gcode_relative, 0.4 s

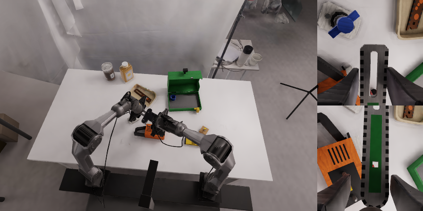R 288 -5 137, 43 17 -89, 83 -45 32, 49. L 354 99 130, 29 -13 -95, 83 -46 32, 32. Camera -150 -30 1059, 51 2 -86, 6 -100 1

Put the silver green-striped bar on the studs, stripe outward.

T1 G91 G1 X0.0 Y0.3 Z-0.1 A0.0 B0.0 C-0.4 S0.0
T2 G91 G1 X0.0 Y0.0 Z0.0 A0.0 B0.0 C0.0 S0.0
